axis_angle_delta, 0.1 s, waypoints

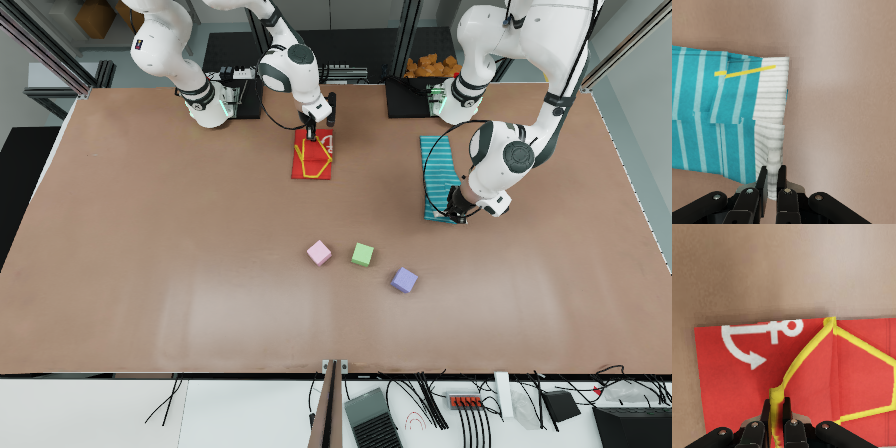R 161 -78 81, -1 0 -100, 100 -2 -1, 12. L 493 400 103, -2 -3 -100, 100 0 -2, 11. Camera 824 29 937, -33 -2 -94, 0 100 -2

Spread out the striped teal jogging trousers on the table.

right position: 5.0 0.0 3.0; rotation: 0.09 -0.78 0.61 1.2; gripper: 0.0
left position: -1.0 2.0 10.0; rotation: 0.86 -0.47 0.19 1.9; gripper: 0.0
